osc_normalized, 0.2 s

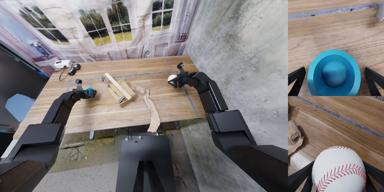R 610 -185 149, 57 48 -67, 64 -77 0, 72. L 579 466 36, 70 -4 -71, -5 -100 0, 99. Base. Camera 218 24 589, 50 0 -86, 0 -100 0

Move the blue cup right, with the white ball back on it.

[0.000, 0.000, 0.000, 0.000, 0.000, 0.000, 0.01, 0.005, -0.011, -0.009, -0.005, 0.001, 0.002, -0.17, 0.000, 0.000, 0.000]
